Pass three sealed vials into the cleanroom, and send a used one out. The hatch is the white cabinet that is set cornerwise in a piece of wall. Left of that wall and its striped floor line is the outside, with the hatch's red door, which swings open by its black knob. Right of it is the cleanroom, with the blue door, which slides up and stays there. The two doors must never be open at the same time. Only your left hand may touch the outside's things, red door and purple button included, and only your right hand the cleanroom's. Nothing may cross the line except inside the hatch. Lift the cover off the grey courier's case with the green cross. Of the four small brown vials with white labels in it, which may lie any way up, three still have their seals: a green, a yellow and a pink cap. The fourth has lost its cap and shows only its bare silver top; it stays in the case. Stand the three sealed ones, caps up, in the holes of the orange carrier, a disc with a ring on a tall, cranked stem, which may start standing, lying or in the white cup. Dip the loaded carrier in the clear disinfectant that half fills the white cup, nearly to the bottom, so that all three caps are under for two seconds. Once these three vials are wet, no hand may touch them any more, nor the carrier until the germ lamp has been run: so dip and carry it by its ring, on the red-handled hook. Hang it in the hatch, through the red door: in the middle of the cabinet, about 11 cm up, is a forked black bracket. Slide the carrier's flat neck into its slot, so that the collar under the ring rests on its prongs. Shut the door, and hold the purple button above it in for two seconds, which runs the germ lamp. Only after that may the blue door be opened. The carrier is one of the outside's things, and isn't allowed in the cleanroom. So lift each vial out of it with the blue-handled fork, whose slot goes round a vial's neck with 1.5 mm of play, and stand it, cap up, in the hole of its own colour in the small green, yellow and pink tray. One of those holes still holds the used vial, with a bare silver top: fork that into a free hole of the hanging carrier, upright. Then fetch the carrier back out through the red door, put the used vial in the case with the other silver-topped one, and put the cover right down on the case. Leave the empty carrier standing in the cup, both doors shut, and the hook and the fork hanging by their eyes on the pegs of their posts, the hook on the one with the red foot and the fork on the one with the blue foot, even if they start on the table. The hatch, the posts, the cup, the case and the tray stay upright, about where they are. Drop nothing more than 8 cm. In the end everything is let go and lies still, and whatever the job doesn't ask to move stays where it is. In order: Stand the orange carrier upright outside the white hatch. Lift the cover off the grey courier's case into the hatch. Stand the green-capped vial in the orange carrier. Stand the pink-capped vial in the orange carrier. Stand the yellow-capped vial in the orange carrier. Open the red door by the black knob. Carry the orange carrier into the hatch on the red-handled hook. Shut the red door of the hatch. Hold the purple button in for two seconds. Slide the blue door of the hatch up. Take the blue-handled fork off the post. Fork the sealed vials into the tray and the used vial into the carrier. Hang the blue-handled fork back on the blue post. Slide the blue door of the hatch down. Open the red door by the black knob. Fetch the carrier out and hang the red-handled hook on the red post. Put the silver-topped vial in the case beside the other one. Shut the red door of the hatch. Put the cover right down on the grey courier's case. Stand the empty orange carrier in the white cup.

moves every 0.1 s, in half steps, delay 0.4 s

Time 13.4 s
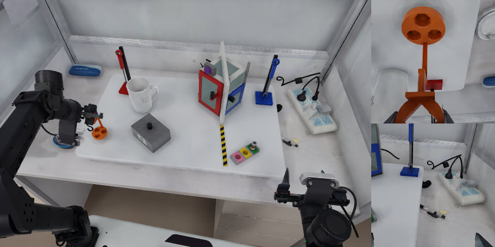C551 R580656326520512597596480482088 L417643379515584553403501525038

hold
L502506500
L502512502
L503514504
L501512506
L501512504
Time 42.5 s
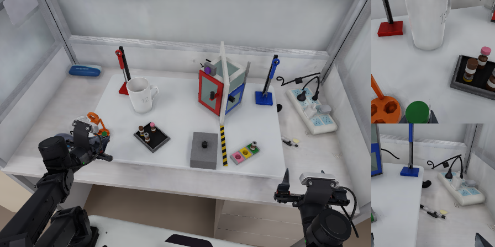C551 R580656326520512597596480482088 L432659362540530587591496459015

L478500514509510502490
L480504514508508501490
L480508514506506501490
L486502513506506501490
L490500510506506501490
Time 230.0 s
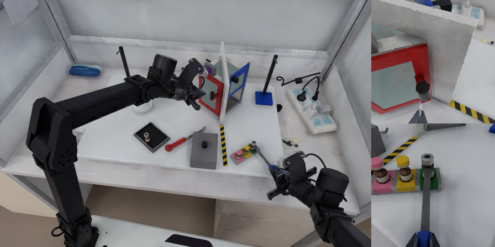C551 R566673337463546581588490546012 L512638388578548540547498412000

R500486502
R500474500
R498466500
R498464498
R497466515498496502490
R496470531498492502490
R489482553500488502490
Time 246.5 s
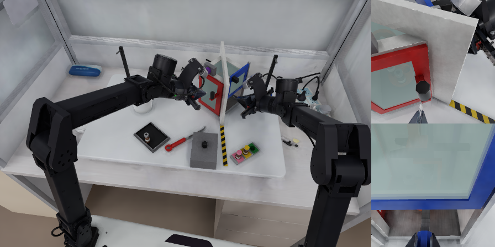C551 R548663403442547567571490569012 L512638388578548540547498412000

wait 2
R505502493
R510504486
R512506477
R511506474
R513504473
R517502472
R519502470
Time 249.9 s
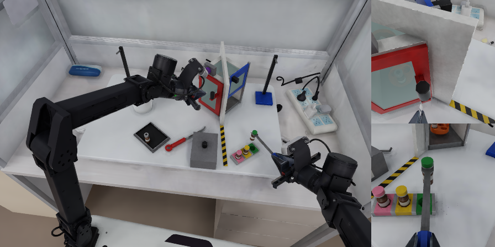C551 R566663341460544580586488549012 L512638388578548540547498412000

R501520494494502501490
R498524498
R498526500
R499524504
R501518504
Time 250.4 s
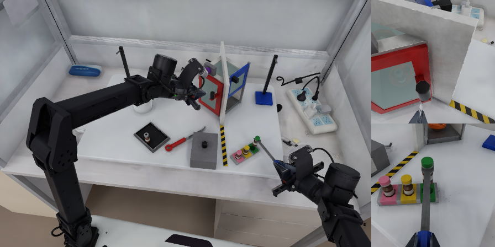C551 R566664337463545582588489546012 L512638388578548540547498412000

R500512502
R500508500
R500510500
R502510500
R502510500
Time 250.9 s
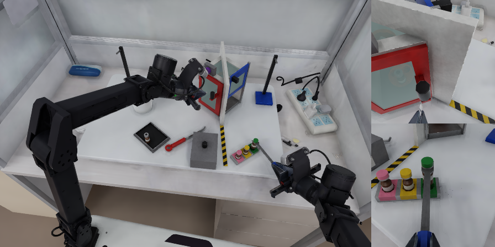C551 R566667337463545581588489546012 L512638388578548540547498412000

R500508498
R500504500
hold
hold
hold
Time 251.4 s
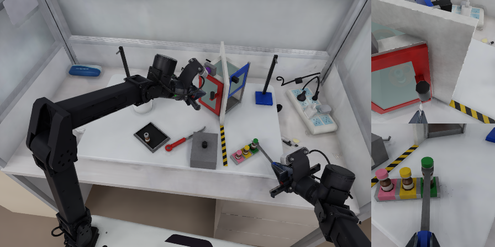C551 R566668337463546581588490546012 L512638388578548540547498412000

hold
R500502500
R500504500502500502490
R500504500
hold
R500504500
R498512498
R498512498
R498504498
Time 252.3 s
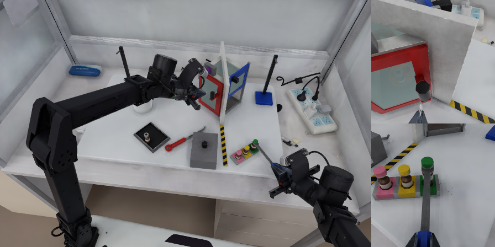C551 R566669337463545581588490546012 L512638388578548540547498412000

hold
hold
hold
hold
hold
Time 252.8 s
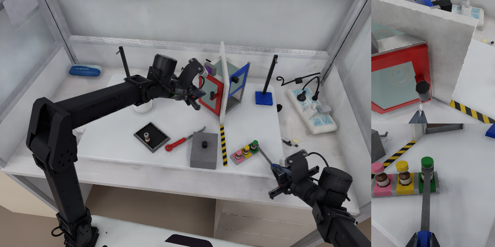C551 R566671337464546581589490545012 L512638388578548540547498412000

hold
hold
hold
hold
R500506500
R502510500
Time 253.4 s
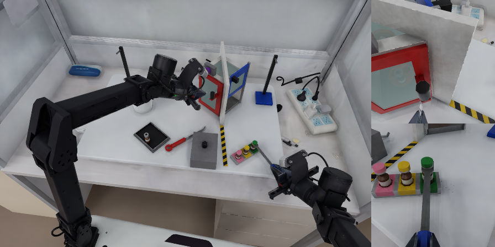C551 R566671337463545581588490546012 L512638388578548540547498412000

R502512500
R502510500
R502506500
hold
R503504495
R504504489
R505504483
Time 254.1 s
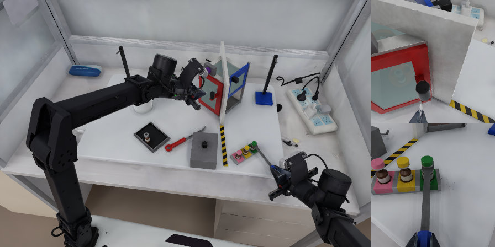C551 R566673337462545581588490546012 L512638388578548540547498412000

R504506479
R507498472
R510490466
R503458481496496501490
R494428503496494501490
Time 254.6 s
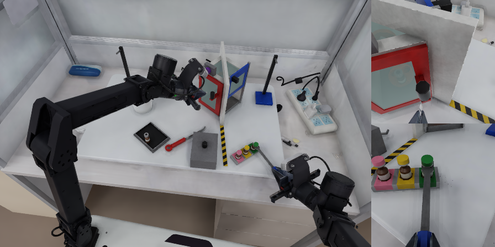C551 R567673335463544582588490546012 L512638388578548540547498412000

R490448536496488499490
R486490557492482499490
R488512569491482498490
R496500545499490494490
R499500549501490494490
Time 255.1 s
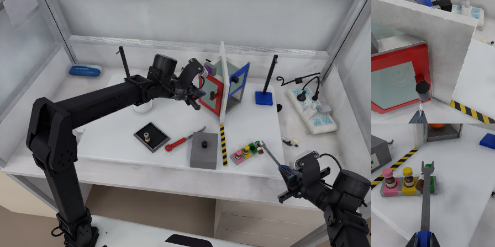C551 R569662333462544581587488547012 L512638388578548540547498412000

R495508562497486494490
R493508574499482494490
R494504546499488496490
R492504544500486498490
R488508559498482498490
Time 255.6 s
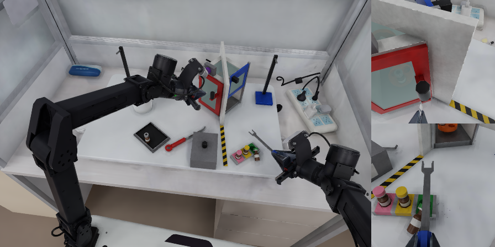C551 R566664348451549572580491560012 L512638388578548540547498412000

R486512570495480497490
R489510541495486497490
R490516536496484499490
R490524547496482499490
R489528549496482499490
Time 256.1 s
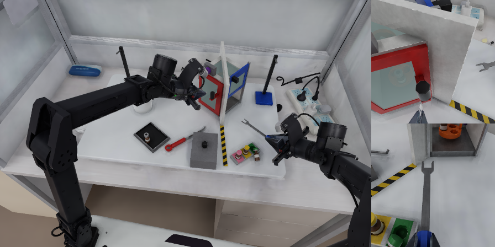C551 R565665362445550567572489568012 L512638388578548540547498412000

R487518531496486499490
R491520518496490499490
R492524512498492500490
R493528507496494501490
R495520507498494500490
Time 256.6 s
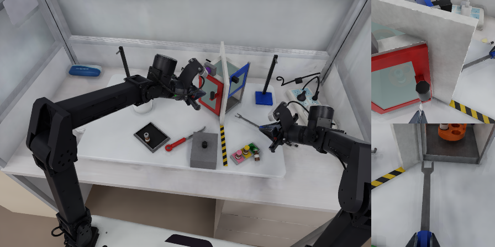C551 R564670375438553558563489577012 L512638388578548540547498412000

R495510507
R496510503
R496512499
R496514499
R495516497
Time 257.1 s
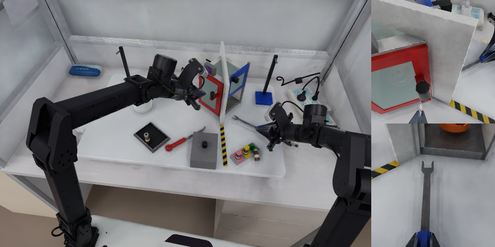C551 R563675378436554555560490579012 L512638388578548540547498412000

R495514497
R495508497
R495504497
R495504497
R495504495
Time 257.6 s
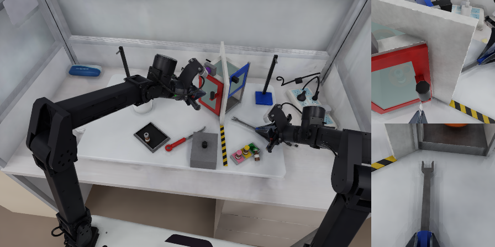C551 R564677378436554555559489580012 L512638388578548540547498412000

R495502495
R497500496
hold
hold
hold
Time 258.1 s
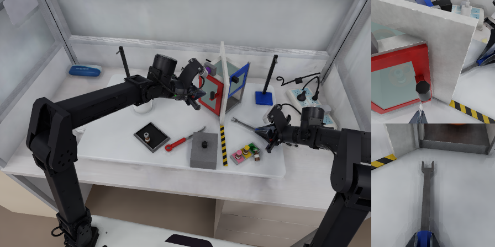C551 R563678378436553555559489580012 L512638388578548540547498412000

hold
R500470500
R500440500
R508426490
R516432475499500496490
R530462452495500495490
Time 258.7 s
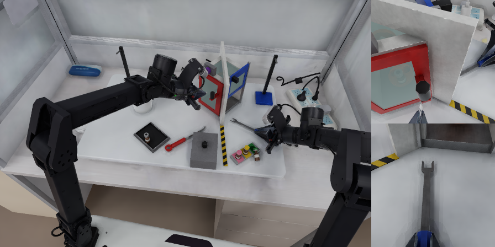C551 R563678378435554554559491580012 L512638388578548540547498412000

R540482440495500493490
R531496450495500495490
R529498448
R532494441497498496490
R529494450
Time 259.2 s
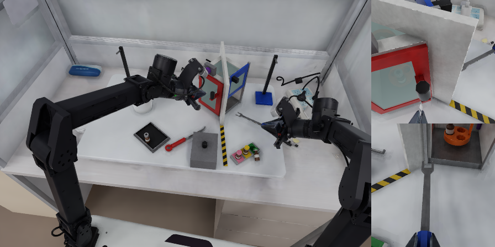C551 R568664371437556554559489580012 L512638388578548540547498412000

R527494450
R527494446
R527494448
R515496469
R507498474
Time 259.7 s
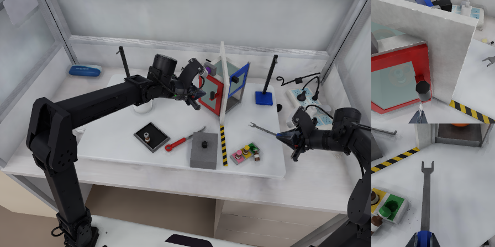C551 R575663359438559553558489581012 L512638388578548540547498412000

R509496474
R513496471
R510496476
R507498480
R505498483
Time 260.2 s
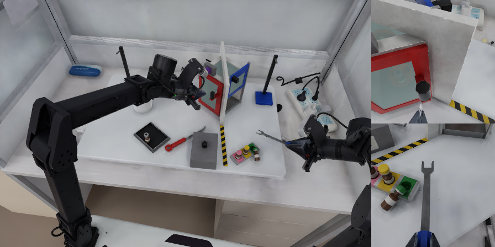C551 R580662352438559552558489581012 L512638388578548540547498412000

R503496483
R505496483
R503498483
R502498489
R499498494
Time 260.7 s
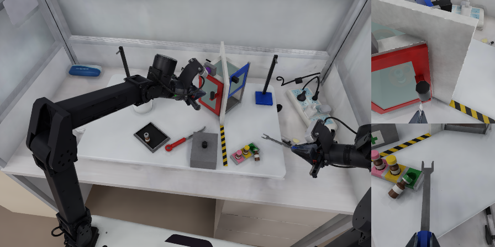C551 R583662347438559553558489581012 L512638388578548540547498412000

R497498496
R498498498
hold
R498498498
hold
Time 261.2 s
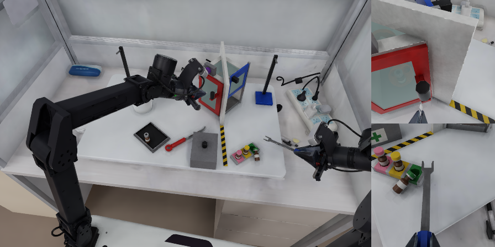C551 R584661345438559552558489581012 L512638388578548540547498412000

hold
hold
R493488495489510494490
R484474493480522489490
R482474491473530485490
R484484491468532483490
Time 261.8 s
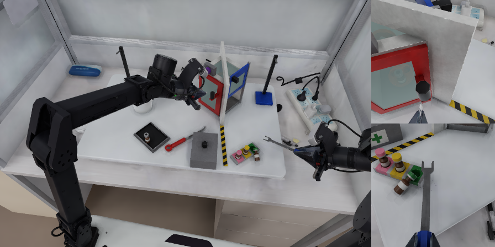C551 R584661345438558552558489581012 L512638388578548540547498412000

R484492489467534484490
R482492489468534483490
R482490489468536483490
R484490489468536481490
R483490487470536481490
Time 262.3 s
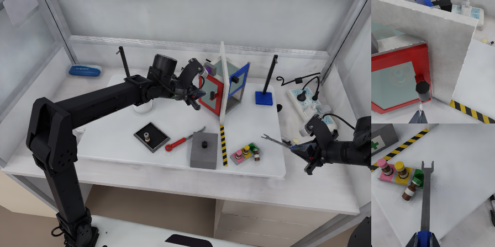C551 R579654342451571551569496572012 L512638388578548540547498412000

R483490487470536481490
R483490487470536481490
R483490487472538479490
R483492487472538479490
R485492486472536479490
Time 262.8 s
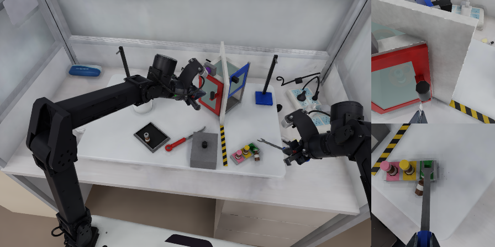C551 R571650337471586541583502555012 L512638388578548540547498412000

R486494488472536479490
R486496488474534480490
R494498491483526483490
R502508500491518485490
R505514507496512489490
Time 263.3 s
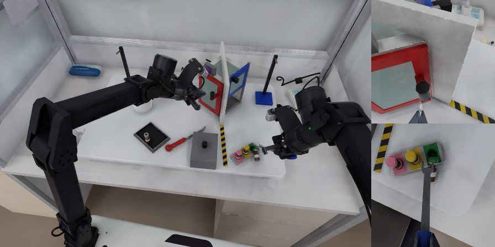C551 R562645333489596525594502534012 L512638388578548540547498412000

R504516511496510489490
R506512511498508490490
R508510513500506490490
R511510514502504491490
R511514516502502491490
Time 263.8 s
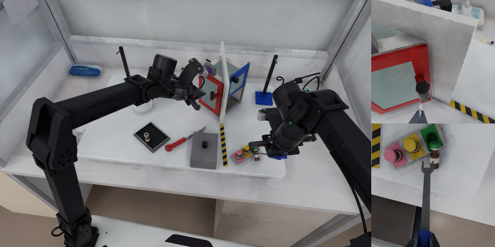C551 R557645330498599513598499520012 L512638388578548540547498412000

R511510514503502493490
R512508512502502491490
R512504510504500491490
R512504508503500493490
R512502508503502493490
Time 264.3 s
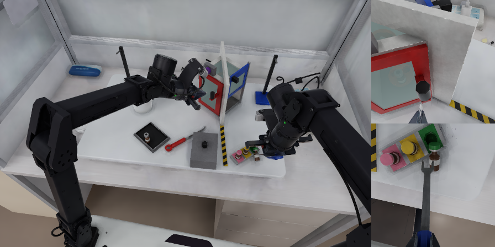C551 R557648332499599511598499518012 L512638388578548540547498412000

R512502508503502493490
R509502506503500493490
R505502503
hold
hold
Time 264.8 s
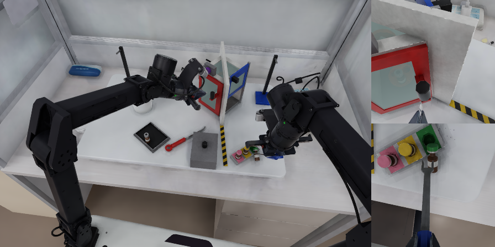C551 R557648332500599511598498518012 L512638388578548540547498412000

hold
R496502503502500498490
R494506503501500496490
R495508505
R499508504
R499508504
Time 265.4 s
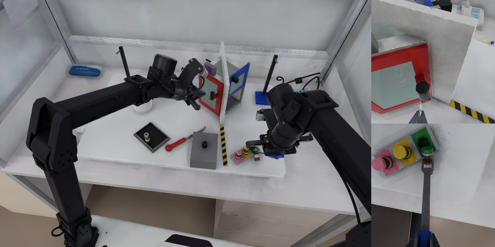C551 R558648333503599513598495518012 L512638388578548540547498412000

R499508504
R499508506
R501508506
R501506504
hold
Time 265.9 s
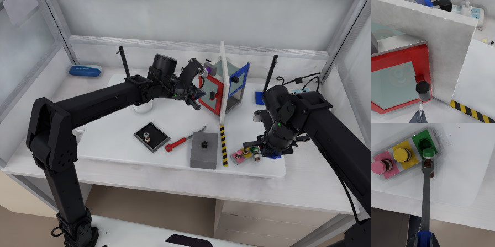C551 R557650334504599513598493518012 L512638388578548540547498412000

hold
hold
hold
hold
hold
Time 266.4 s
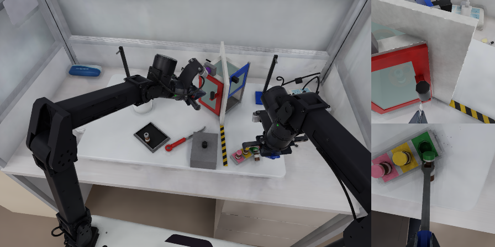C551 R557651335504599513598493518012 L512638388578548540547498412000

hold
hold
R502500500
R502502502
R500504502
R500506502
R500506502
R500504502
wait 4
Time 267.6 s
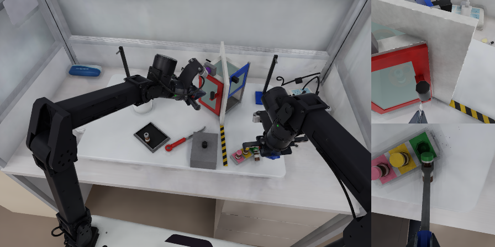C551 R557652335504599513598493517012 L512638388578548540547498412000

hold
R500500502
R499500504
R499500504
R499500504
R499500504
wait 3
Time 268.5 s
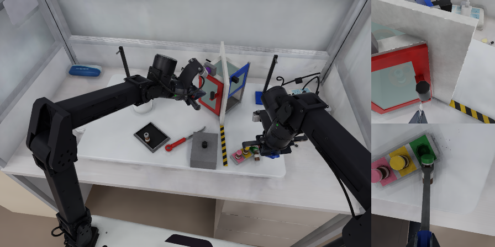C551 R557652336504599513598493517012 L512638388578548540547498412000

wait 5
R500500502
R499500504
R499500504
R499500504
R499500504
R501500504
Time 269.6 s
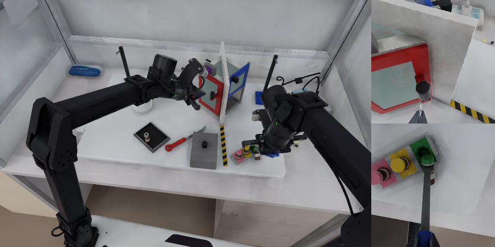C551 R557652336504599513598493518012 L512638388578548540547498412000

R501500504
R499500504
R499500504
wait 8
R500500500504500499490
R500500498506500501490
R501502496510502500490
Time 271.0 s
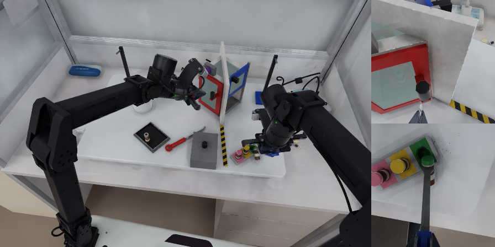C551 R557652337505599513598493518012 L512638388578548540547498412000

R501502496512502500490
R501502494514500499490
R501504494516500501490
R501504492520500500490
R501504492520500500490
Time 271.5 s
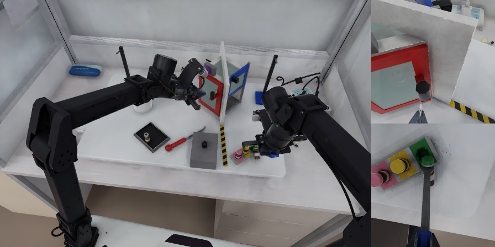C551 R557653337504599517598493517012 L512638388578548540547498412000

R501504494520502500490
R501502494521502502490
R501502494523502502490
R501504496523500502490
R501504496522500500490
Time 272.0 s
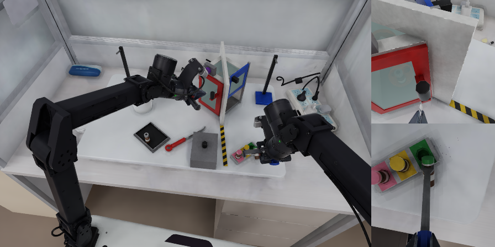C551 R558656335503596529598492517012 L512638388578548540547498412000

R499504496522500500490
R499502496520502500490
R502502498521502502490
R502502498521502502490
R502502498520500500490
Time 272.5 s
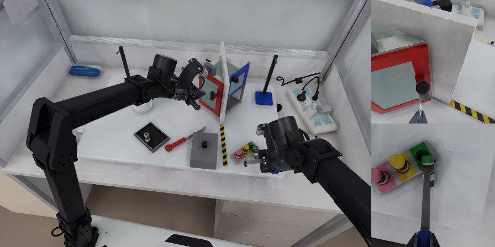C551 R558659333502590544598490515012 L512638388578548540547498412000

R500498500512500500490
R500494502506502501490
R500494502
R500494502
R500494500
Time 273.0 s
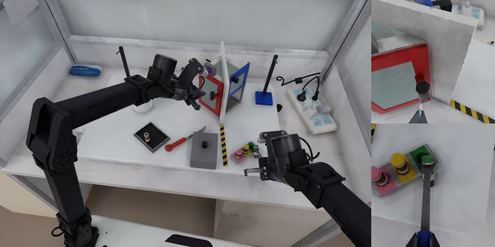C551 R558662332501583556598489514012 L512638388578548540547498412000

R500494500
R502494502
R502496502
hold
hold
